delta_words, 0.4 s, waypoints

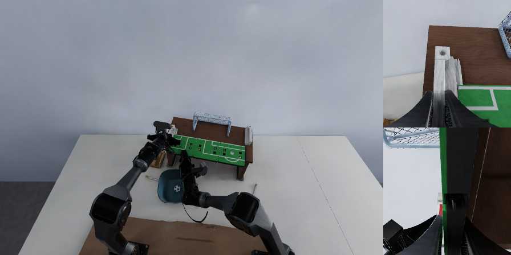R -29 765 505, -15 0 99, 0 100 0, 14. L -113 736 596, 16 57 81, 98 1 -21, 12. Camera 987, 1 75 66, 100 -1 0

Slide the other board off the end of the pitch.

R tipaway 0 close 14 L right 8 down 1 away 44 tipnear 1 close 12
